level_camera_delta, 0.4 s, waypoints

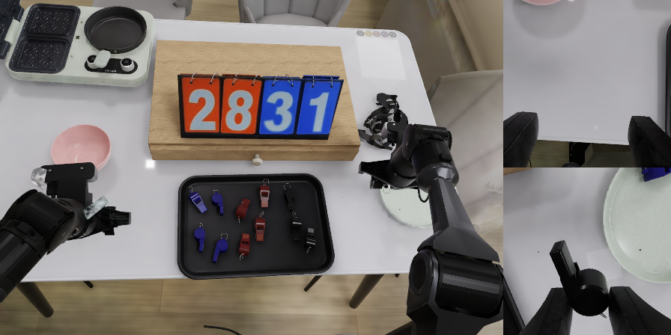R 361 740 373, 11 98 14, 98 -9 -17, 24. L -219 671 248, -3 92 39, 100 1 5, 59. Camera 869, 8 88 47, 100 -10 0

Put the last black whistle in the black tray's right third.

R369544475488509495476 L500500500500500500501
